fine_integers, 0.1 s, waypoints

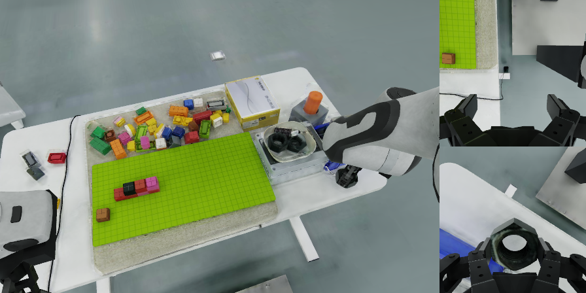R 435 -478 70, -1 -2 -100, -56 83 -1, 52. L 325 254 303, -3 -1 -100, -100 -2 3, 85. Camera 150 0 809, 54 -15 -82, -27 -96 0
43523,-47784,6992,9174,-29864,190,5245,32547,25378,30328,22268,-21792,-275,8494

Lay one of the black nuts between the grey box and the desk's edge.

44029,-47726,4675,9113,-30252,-1,1242,32544,25376,30324,22267,-21791,-276,8493
